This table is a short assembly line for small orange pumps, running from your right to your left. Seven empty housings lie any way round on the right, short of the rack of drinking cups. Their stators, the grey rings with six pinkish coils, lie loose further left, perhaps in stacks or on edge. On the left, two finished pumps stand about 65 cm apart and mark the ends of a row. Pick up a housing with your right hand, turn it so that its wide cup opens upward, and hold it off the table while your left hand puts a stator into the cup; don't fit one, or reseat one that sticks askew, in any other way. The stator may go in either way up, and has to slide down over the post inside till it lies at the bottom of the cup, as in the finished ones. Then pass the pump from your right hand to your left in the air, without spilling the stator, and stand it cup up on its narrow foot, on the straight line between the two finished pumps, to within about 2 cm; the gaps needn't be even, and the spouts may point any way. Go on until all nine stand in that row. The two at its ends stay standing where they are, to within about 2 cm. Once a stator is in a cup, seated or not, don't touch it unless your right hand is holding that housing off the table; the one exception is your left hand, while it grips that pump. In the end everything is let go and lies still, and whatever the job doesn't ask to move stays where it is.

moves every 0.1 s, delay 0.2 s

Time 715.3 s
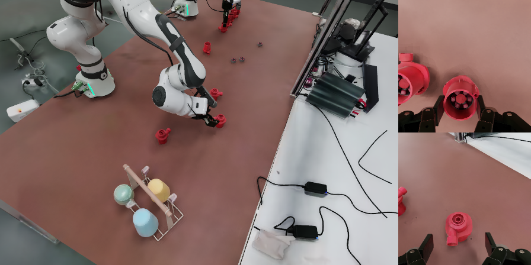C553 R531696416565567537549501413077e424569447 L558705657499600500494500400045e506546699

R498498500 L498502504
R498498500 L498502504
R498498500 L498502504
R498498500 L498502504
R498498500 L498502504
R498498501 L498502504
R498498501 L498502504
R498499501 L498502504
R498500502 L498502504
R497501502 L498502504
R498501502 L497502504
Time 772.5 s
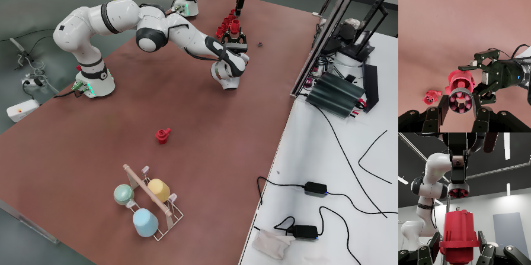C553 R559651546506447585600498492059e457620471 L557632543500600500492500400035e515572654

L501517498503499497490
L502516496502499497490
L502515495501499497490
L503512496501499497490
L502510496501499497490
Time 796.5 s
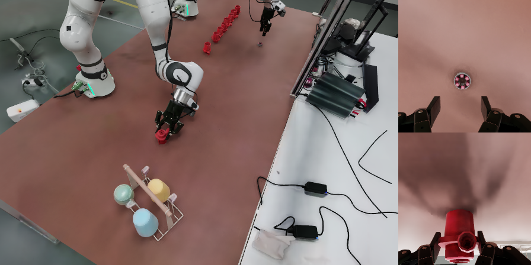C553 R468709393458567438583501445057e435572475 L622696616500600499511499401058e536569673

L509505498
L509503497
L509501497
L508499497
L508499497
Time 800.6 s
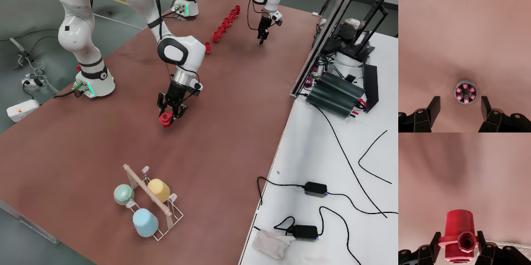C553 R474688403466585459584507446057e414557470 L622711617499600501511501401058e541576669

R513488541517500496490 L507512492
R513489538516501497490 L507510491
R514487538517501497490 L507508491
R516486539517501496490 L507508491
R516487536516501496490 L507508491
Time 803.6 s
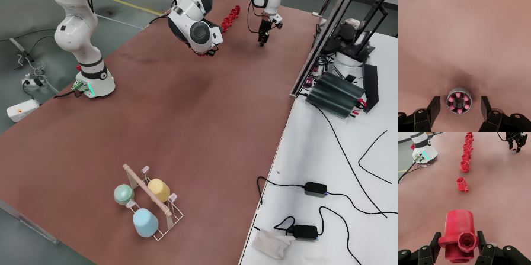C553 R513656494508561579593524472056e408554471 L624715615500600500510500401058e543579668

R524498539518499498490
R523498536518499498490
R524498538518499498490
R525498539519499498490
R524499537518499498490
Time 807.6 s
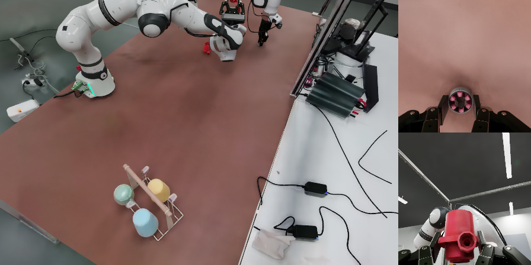C553 R555623578505433574600499492056e455610484 L624715616500600500510500401035e543579668

R500514505501498503490
R501508502
hold
R501496499
R500495499
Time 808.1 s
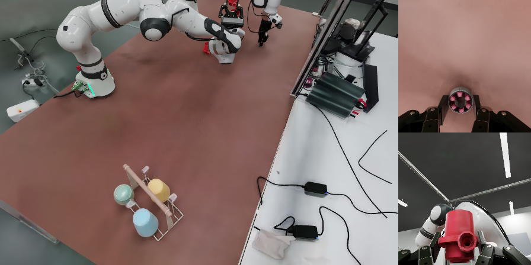C553 R555628580505432573600502494056e456615486 L624715616500600500510500401035e543579668

R499497500
hold
hold
hold
hold
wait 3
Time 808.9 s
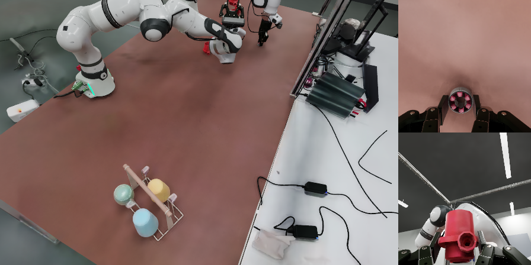C553 R555627580505431573600501495056e456615486 L624715615500600500510500401035e543579668

hold
hold
hold
R502501499
R502500499
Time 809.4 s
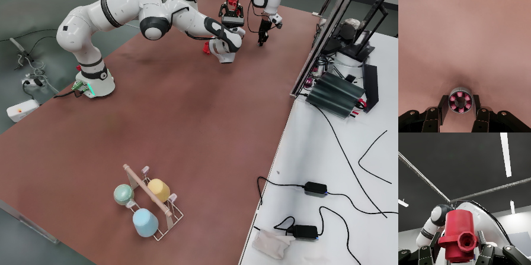C553 R554627580505432573600502495056e456614486 L624715616500600500510500401035e543579668

R502500500
hold
L500488500
L501476500
L496457499
L490441498501501500490
L479428494501502500490
L470423492501503500490
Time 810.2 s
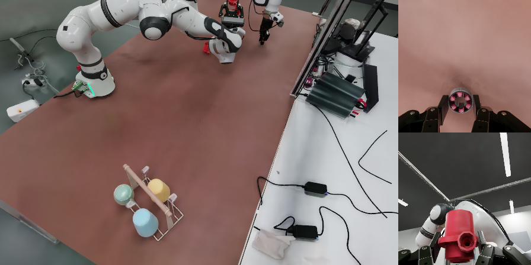C553 R555627580505433574600502494056e456613485 L625710614500600499510499401035e542577669

L461424491501503499490
L456427492502503499490
L453431494502502499490
L453433494502502499490
L454434494502502499490
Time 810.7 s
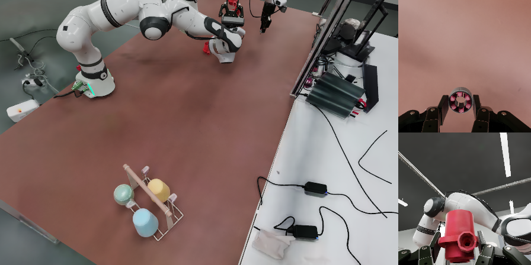C553 R555627580505432573600502494056e456613485 L617683607499600498506498400035e531565674

L455434494502503499490
L456434493502503499490
L457434492501503499490
L458434491501503499490
L460433489501502498490
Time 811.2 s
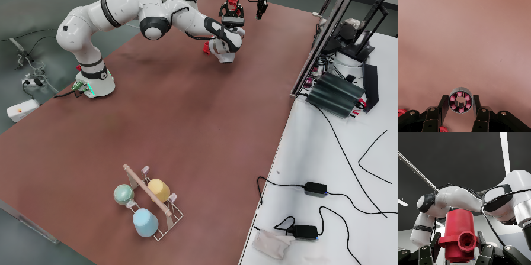C553 R555627580505432573600502494056e456613485 L602658601498600499503499400035e520555680

L462433488502502498490
L463432486502502498490
L464433485502503498490
L465433485501503498490
L463436483501503497490
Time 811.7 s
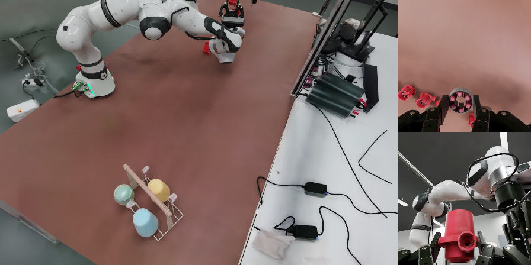C553 R555627580505432573600502494056e456613485 L587633595498600499499499400035e511550686

L460439481501502497490
L459454480502502497490
L459467480502502498490
L464479482502501498490
L470490485
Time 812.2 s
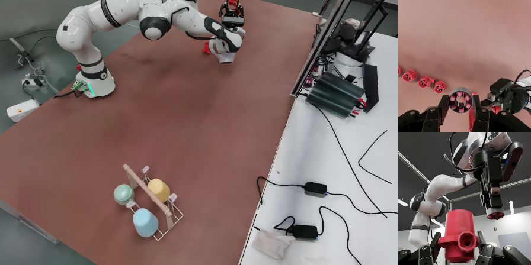C553 R555627580505432573600502494056e456613485 L571611587498600499495499400035e507549688

L476495487
L481499490501500497490
L485500492
L490500494
L492500495
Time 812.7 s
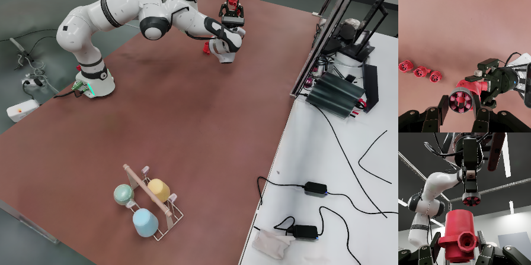C553 R555627580505432573600502494056e456613485 L559608581497600499494499400035e505548687

L493500496
L493500496
L493500495
L493501495
L493501495
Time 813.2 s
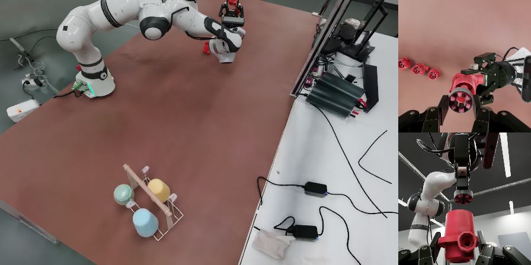C553 R555627580505432573600502494056e456613485 L556608579497600499493499400035e504548686

L496501497
L499501498
hold
hold
hold
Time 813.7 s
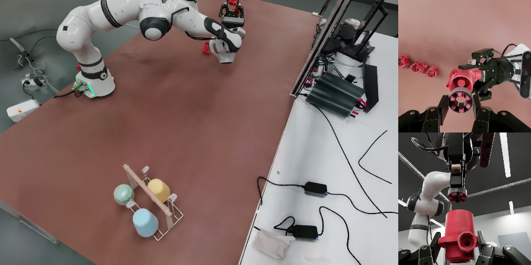C553 R555627580506432573600502494056e456614485 L553608578498600499493499400035e504549686

hold
hold
hold
hold
hold
hold
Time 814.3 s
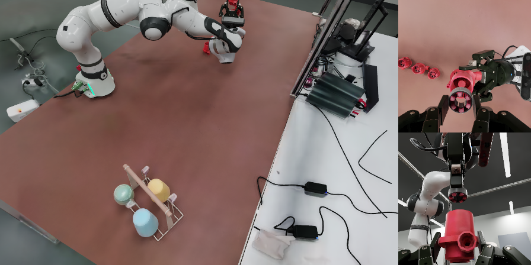C553 R555627580506432573600502494056e456614485 L553608578500600500494500400035e504549686

hold
hold
hold
hold
hold
hold
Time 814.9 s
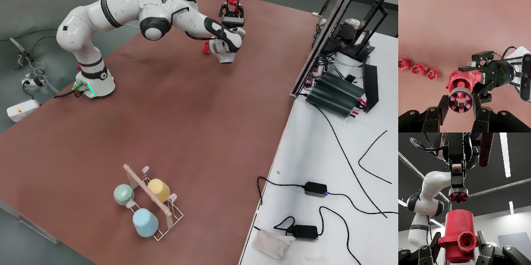C553 R555627580506432573600502494056e456614485 L554608578500600500494500400035e504549686

hold
L500504501500501500490
L501509501
L501514501
L501517502
L501515502
L500513503
L500508503
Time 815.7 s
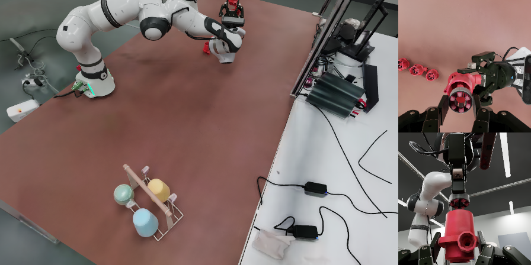C553 R555627580506432573600502494056e456614485 L554612577500600500494500400035e504549686

L500503503
L500500503
L500499502
L499499502
L499499502
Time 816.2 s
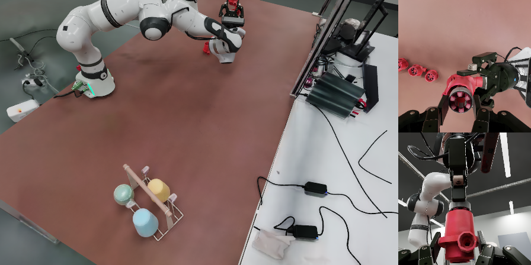C553 R555627580506432573600502494056e456614485 L554615577500600500494500400035e504549686

L499501503
L500503503
L500505503
L500505503
L500505503
L500505503
L499505503
R500498499 L499505503
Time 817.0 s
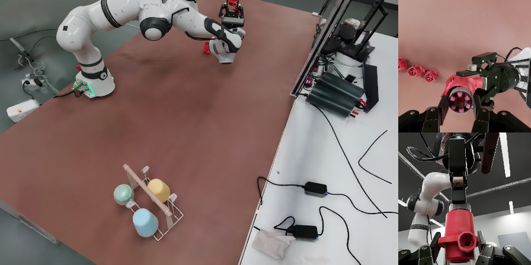C553 R555628580506432573600502494056e456614485 L554617577500600500494500400035e504548686

R500497500 L499505503
R499497500 L499504503
R499497500 L499504502
R499497500 L499504502
R499497500 L499503502
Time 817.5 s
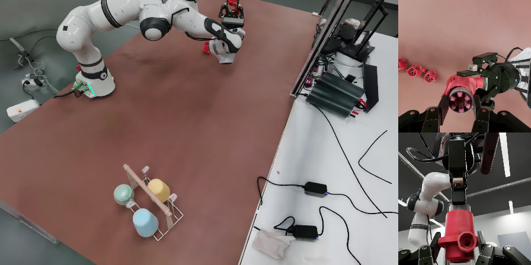C553 R555628580506432573600502494056e456614485 L554617577500600500494500400035e503548686

R499497500 L499503502
L500502502
hold
hold
hold
hold
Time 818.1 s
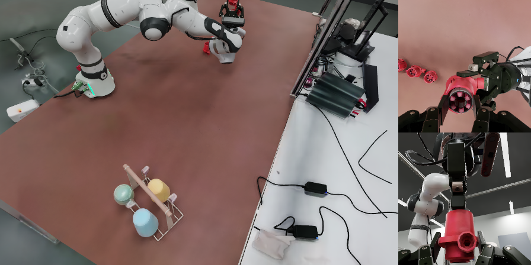C553 R555627580505432573600501494057e456614486 L554619578500600500493500400035e503548687

hold
hold
L500499501501500500531
L500499500501500500531
L500499500501500500531
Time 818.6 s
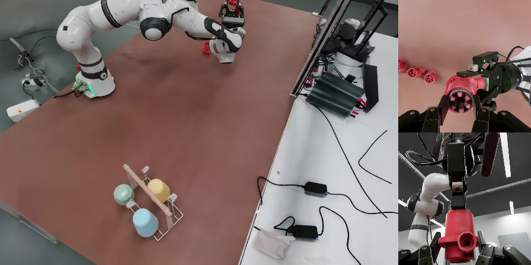C553 R555627580505432573600502494057e456614486 L554619578500600500493500400035e503548687

L500499500501500500523
R500502499 L500499500501500500511
R500503499
R500504499
R500503499
